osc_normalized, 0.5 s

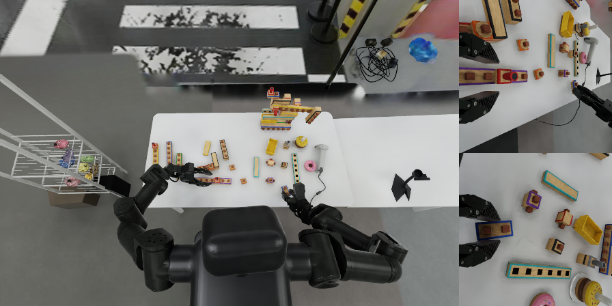R 313 -301 42, 58 12 -80, 20 -98 0, 32. L 393 134 65, -5 -81 -59, -100 5 0, 48. Camera 47 22 1337, 37 0 -93, -2 -100 -1

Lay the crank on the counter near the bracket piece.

[0.002, -0.001, -0.072, 0.000, 0.000, 0.000, 1.00, 0.000, 0.000, 0.000, 0.000, 0.000, 0.000, 0.06]
